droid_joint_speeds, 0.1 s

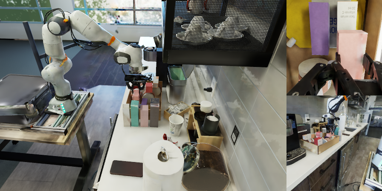R joints -7 5 7 -126 -1 132 -91, 545 4 136, 0 0 -100, -100 -1 0, 42. Camera 729 -1108 862, -10 83 -55, 99 12 0

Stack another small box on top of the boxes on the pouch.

[-0.04, 0.04, -0.03, 0.02, -0.01, 0.01, -0.10, 0.98]
